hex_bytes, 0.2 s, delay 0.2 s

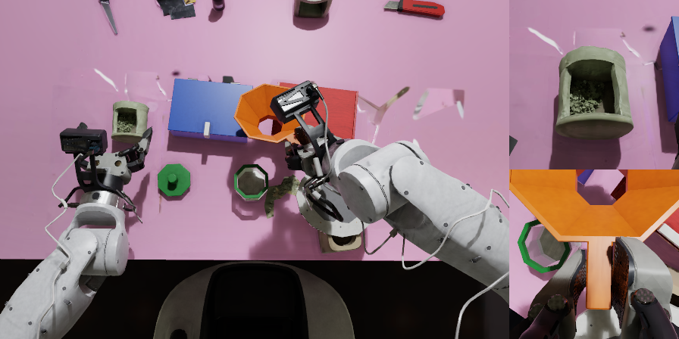R 70 760 180, -41 82 40, 84 17 51, 17. L -262 820 225, 2 31 95, 100 0 -2, 111. Camera 925, 0 98 17, 100 0 0

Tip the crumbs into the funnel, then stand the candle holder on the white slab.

7FB7F57FC7F18097F1FFF800800800800800800113
